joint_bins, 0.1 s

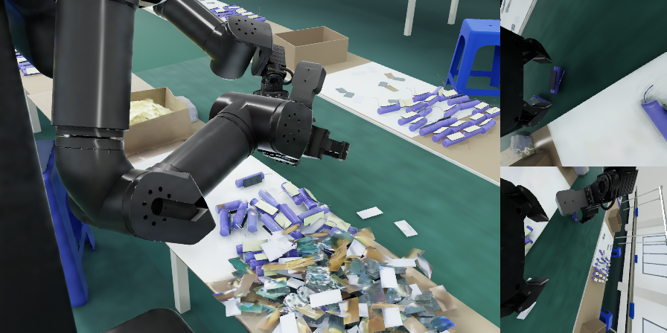R joints 20 -20 10 -125 -9 44 11, 418 -148 119, 73 38 -57, 46 -89 0, 107. L joints -59 14 -106 -70 -30 39 -71, 488 105 32, 20 32 -92, -84 55 1, 83. Camera -246 -875 655, 49 71 -51, 82 -57 0

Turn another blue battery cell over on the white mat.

127 122 133 129 126 125 130 241 128 131 133 126 131 131 127 198
